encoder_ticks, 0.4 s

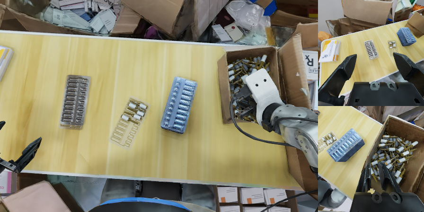R joints -20 -68 7 -23 70 66 6, 274 -193 129, 47 32 -83, 53 -85 -3, 14. L joints 35 44 73 -44 -42 64 -60, 166 281 207, 75 -32 -58, -37 -93 4, 81. Camera 113 -3 753, 22 1 -98, 4 -100 0
1820,1275,2126,1782,2847,2803,2112,14,2446,2553,2880,1548,1567,2774,1365,81

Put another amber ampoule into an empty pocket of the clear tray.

1838,1385,2015,1876,3268,2877,1496,15,2446,2553,2880,1548,1567,2774,1365,82
